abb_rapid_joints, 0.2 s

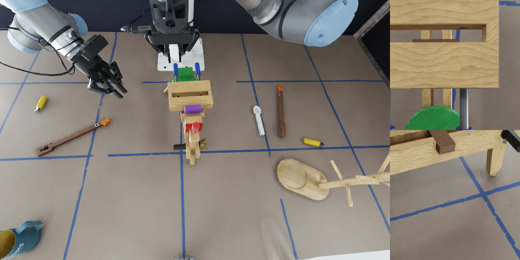R joints 35 -85 114 -41 105 8, 422 -218 205, 32 52 -79, 91 -40 11, 27. L joints -38 -158 -99 -51 -120 -64, 414 -14 354, -10 1 -99, 5 -100 -1, 28. Camera 807 5 703, -41 7 -91, 6 100 5
T_ROB_R: MoveAbsJ [35.3,-85.2,114.4,-41.4,104.5,8.4], vmax, fine, tool0;
T_ROB_R: g_MoveTo 26.5;
T_ROB_L: MoveAbsJ [-37.6,-158.0,-99.0,-50.5,-120.0,-63.8], vmax, fine, tool0;
T_ROB_L: g_MoveTo 27.6;

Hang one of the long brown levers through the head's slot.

T_ROB_R: MoveAbsJ [38.1,-83.6,114.0,-54.8,106.5,-11.1], vmax, fine, tool0;
T_ROB_R: g_MoveTo 26.7;
T_ROB_L: g_MoveTo 27.5;
